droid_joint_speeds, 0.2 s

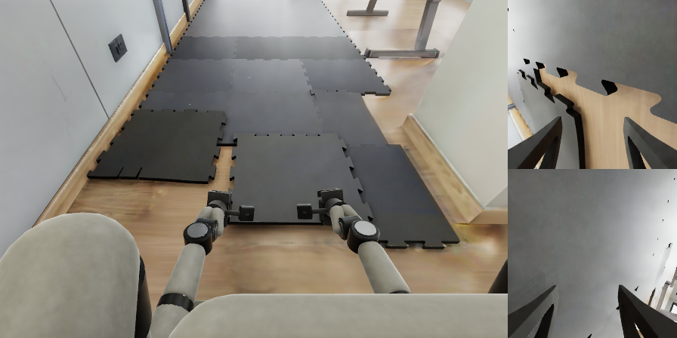R joints 15 9 -4 -95 -89 -6 -27, 569 -164 85, 76 11 -64, 63 11 77, 51. L joints 15 11 -5 -95 -88 -5 -26, 565 158 83, 76 -12 -64, -63 11 -77, 50. Torso joints 14. Base. Camera 64 60 753, 70 0 -71, 0 -100 0

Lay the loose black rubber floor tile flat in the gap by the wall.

[0.00, 0.00, 0.00, 0.00, 0.00, 0.00, 0.00, 0.42, 0.00, 0.00, 0.00, 0.00, 0.00, 0.00, 0.00, 0.43, 0.000, 0.021, 0.046, 0.01]
